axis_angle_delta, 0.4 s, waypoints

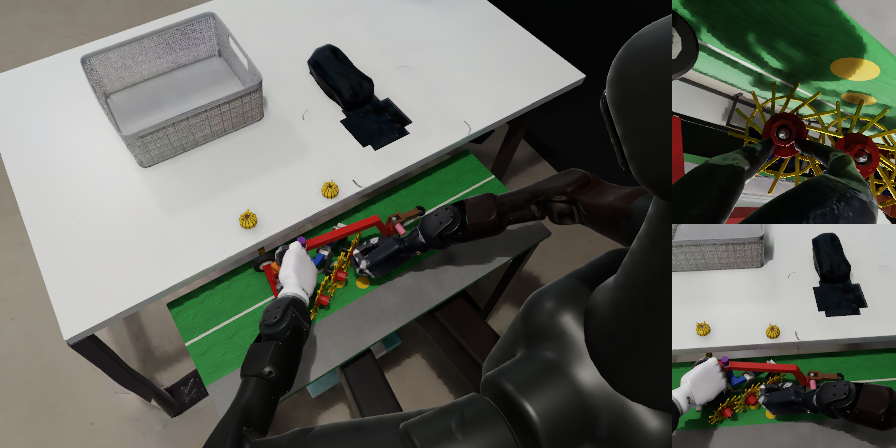R 451 51 -74, 80 36 -49, -53 80 -28, 16, tips 0 92 166, -1 129 182, -14 93 121, -32 100 124, -51 106 119. L 460 212 -43, 62 29 -73, 43 -90 0, 12, tips -3 104 161, -4 143 167, 12 111 112, 28 109 113, 48 110 110. Camera -14 345 882, 48 -26 -84, -47 -88 0

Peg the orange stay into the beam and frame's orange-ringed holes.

right position: 0.0 0.1 0.0; gripper: 0.0; thumb: 0.0 -0.1 0.1; index: 0.0 0.1 0.0
left position: 0.0 0.0 -0.2; rotation: 0.19 0.69 0.70 0.7; gripper: 2.0; thumb: 0.0 0.0 0.0; index: 0.0 0.0 0.0; middle: 0.0 0.0 0.0; ring: 0.0 0.0 0.0; little: 0.0 0.0 0.0
